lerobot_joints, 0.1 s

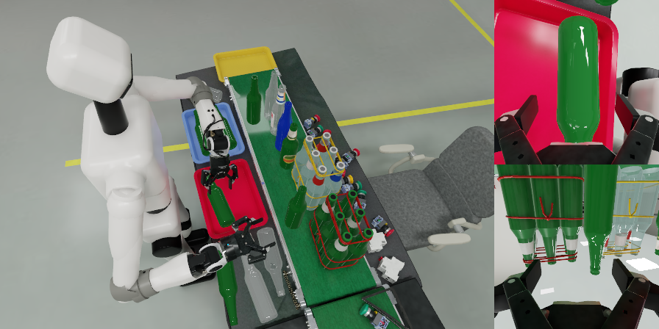R joints 21 -23 -12 -121 -122 7 -14, 387 -304 230, 98 20 0, -20 98 0, 88. L joints -55 20 -87 -103 -17 -1 -55, 262 -47 86, -14 -53 -84, -95 -18 27, 88. Camera 227 -661 1215, 13 53 -84, 97 -23 0
{"right_j1.pos": 20.9, "right_j2.pos": -22.9, "right_j3.pos": -12.1, "right_j4.pos": -121.5, "right_j5.pos": -121.8, "right_j6.pos": 6.9, "right_j7.pos": -14.1, "right_grip.pos": 100, "left_j1.pos": -55.0, "left_j2.pos": 19.9, "left_j3.pos": -86.8, "left_j4.pos": -102.7, "left_j5.pos": -16.7, "left_j6.pos": -0.9, "left_j7.pos": -55.0, "left_grip.pos": 100}

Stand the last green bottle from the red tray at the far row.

{"right_j1.pos": 20.9, "right_j2.pos": -22.9, "right_j3.pos": -12.1, "right_j4.pos": -121.5, "right_j5.pos": -121.8, "right_j6.pos": 6.9, "right_j7.pos": -14.1, "right_grip.pos": 100, "left_j1.pos": -52.3, "left_j2.pos": 18.9, "left_j3.pos": -89.0, "left_j4.pos": -100.1, "left_j5.pos": -19.7, "left_j6.pos": -2.0, "left_j7.pos": -52.2, "left_grip.pos": 100}
